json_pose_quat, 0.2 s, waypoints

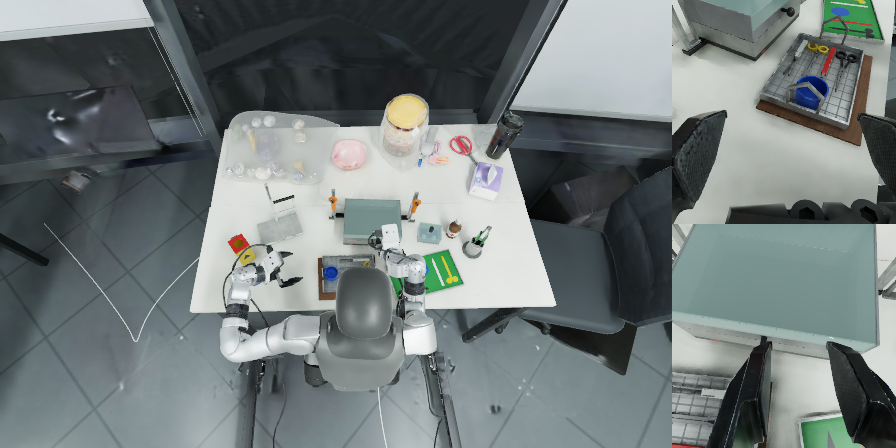R 342 -81 113, 78 12 -62, 17 -99 2, 34. L 234 201 115, 41 -81 -42, -89 -46 0, 84. Camera -173 44 1160, 47 3 -88, 5 -100 -1
{"right": {"position": [0.342, -0.081, 0.113], "rotation": [0.030, -0.896, -0.079, -0.436], "gripper": 0.034}, "left": {"position": [0.234, 0.201, 0.115], "rotation": [0.282, 0.719, -0.439, 0.460], "gripper": 0.084}}

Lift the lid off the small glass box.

{"right": {"position": [0.353, -0.111, 0.113], "rotation": [0.026, -0.897, -0.058, -0.437]}, "left": {"position": [0.234, 0.200, 0.115], "rotation": [0.278, 0.720, -0.435, 0.463], "gripper": 0.085}}
